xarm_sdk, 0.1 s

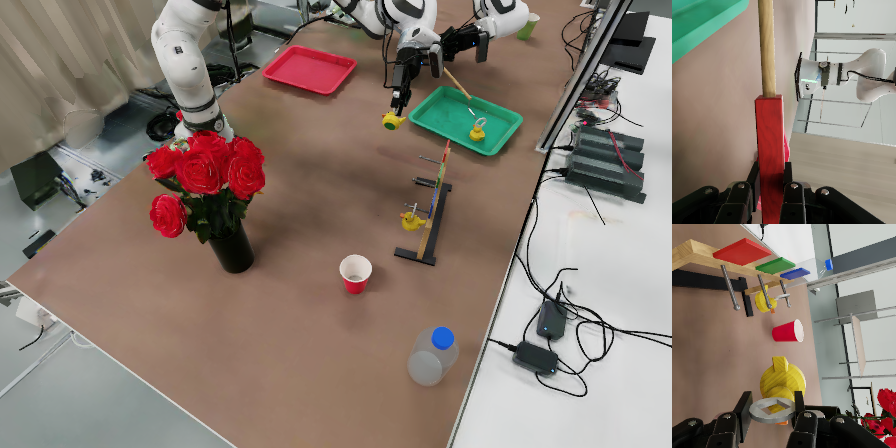R 562 -322 229, 19 -90 -40, -9 -42 90, 38. L 498 159 135, -69 -68 -23, -10 -22 97, 21. Camera 860 -1144 865, -31 50 -81, 87 50 -3
right.set_servo_cartesian([562.0, -321.5, 229.2, 114.0, -9.1, 7.8])
right.set_gripper_position(370)
left.set_servo_cartesian([497.6, 158.6, 135.1, 103.3, 4.7, -44.4])
left.set_gripper_position(202)

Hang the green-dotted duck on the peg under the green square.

right.set_servo_cartesian([566.0, -352.3, 217.2, 125.0, -7.7, 7.7])
right.set_gripper_position(2)
left.set_servo_cartesian([497.0, 158.8, 136.5, 103.2, 4.6, -44.3])
left.set_gripper_position(4)
